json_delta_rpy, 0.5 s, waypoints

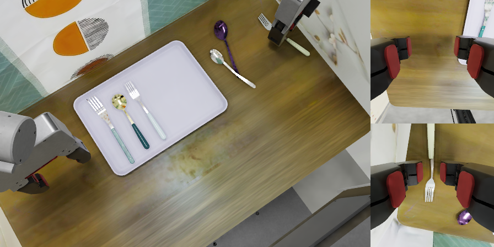R 502 -418 26, 0 1 -100, -27 96 1, 48. L 493 318 108, 0 0 -100, 0 -100 0, 106. Camera 222 128 1032, 20 -14 -97, -56 -83 0

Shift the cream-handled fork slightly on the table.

{"right": {"position": {"x": -0.4, "y": 0.3, "z": -5.7}, "rotation": {"roll": 0.1, "pitch": 0.1, "yaw": 0.2}, "grip": 0.57}, "left": {"position": {"x": -0.1, "y": 0.1, "z": -0.1}, "rotation": {"roll": 0.0, "pitch": 0.0, "yaw": -0.2}}}
